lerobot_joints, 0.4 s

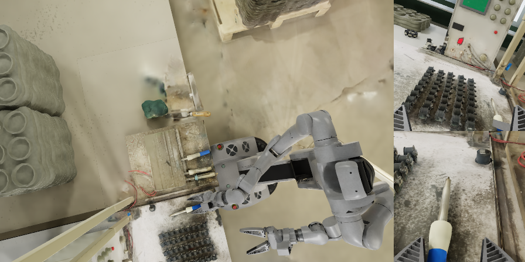R joints -66 8 -31 -105 22 -57 -42, 588 56 4, 76 10 -64, 12 -99 -1, 65. L joints 141 -18 -8 -168 -16 30 -12, 364 253 184, 95 -1 -33, 10 -94 32, 119. Camera 523 -195 1444, -4 -11 -99, -97 23 2
{"right_j1.pos": -66.5, "right_j2.pos": 8.4, "right_j3.pos": -31.1, "right_j4.pos": -105.3, "right_j5.pos": 22.2, "right_j6.pos": -57.2, "right_j7.pos": -41.5, "right_grip.pos": 54, "left_j1.pos": 140.6, "left_j2.pos": -17.6, "left_j3.pos": -8.4, "left_j4.pos": -167.7, "left_j5.pos": -16.3, "left_j6.pos": 29.8, "left_j7.pos": -12.2, "left_grip.pos": 99}

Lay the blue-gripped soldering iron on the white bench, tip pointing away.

{"right_j1.pos": -67.0, "right_j2.pos": 9.3, "right_j3.pos": -31.0, "right_j4.pos": -108.8, "right_j5.pos": 22.4, "right_j6.pos": -60.6, "right_j7.pos": -42.9, "right_grip.pos": 55, "left_j1.pos": 140.6, "left_j2.pos": -17.6, "left_j3.pos": -8.4, "left_j4.pos": -167.7, "left_j5.pos": -16.3, "left_j6.pos": 29.8, "left_j7.pos": -12.2, "left_grip.pos": 99}
